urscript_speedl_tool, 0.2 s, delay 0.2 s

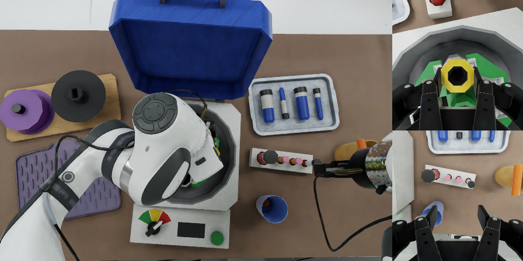R 328 580 4, 0 100 0, 100 0 7, 67. L 53 682 43, 31 94 -12, -28 -3 -96, 43. Camera 851, 2 99 16, 100 -2 0

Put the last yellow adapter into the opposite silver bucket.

speedl(in_tool([0.000, 0.000, 0.000, 0.00, 0.00, 0.00]), a=5) # right
rq_move(62) # right
speedl(in_tool([-0.008, 0.001, 0.024, -0.01, 0.01, -0.01]), a=5) # left
rq_move(247) # left
